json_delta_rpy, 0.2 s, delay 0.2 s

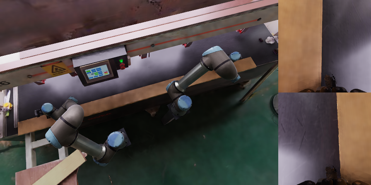R 182 -1015 12, 14 -46 -88, -95 18 -25, 0. L 522 790 13, 30 43 -85, 95 -18 24, 0. Camera -119 172 1387, 29 -15 -94, -46 -89 0

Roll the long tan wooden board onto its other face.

{"right": {"position": {"x": -1.0, "y": 0.2, "z": -0.2}, "grip": 0.01}, "left": {"position": {"x": -0.6, "y": 0.1, "z": -0.2}, "rotation": {"roll": -0.1, "pitch": 0.1, "yaw": -0.2}, "grip": 0.01}}
